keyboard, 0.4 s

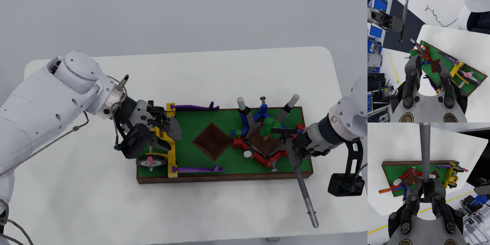R 240 755 246, -41 90 -15, -90 -43 -12, 14. L -24 754 281, 81 47 -36, -59 66 -46, 36. Camera 1019, 0 92 39, 100 0 0

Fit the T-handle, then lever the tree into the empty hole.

R> a49 r16 s6 q9 j7 x14 L> x1
